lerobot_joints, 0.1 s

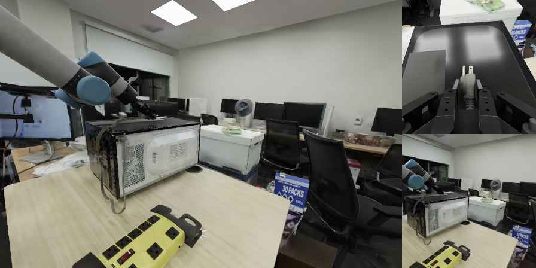R joints -184 -79 116 -175 -94 5, 651 70 291, 73 -13 -67, -18 -98 -2, 22. Camera 223 -531 376, 80 56 -22, 59 -81 6
{"j1.pos": -183.9, "j2.pos": -78.7, "j3.pos": 116.1, "j4.pos": -175.3, "j5.pos": -94.4, "j6.pos": 5.0, "grip.pos": 25}

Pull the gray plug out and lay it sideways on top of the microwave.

{"j1.pos": -184.2, "j2.pos": -78.5, "j3.pos": 116.2, "j4.pos": -175.6, "j5.pos": -94.3, "j6.pos": 5.0, "grip.pos": 0}
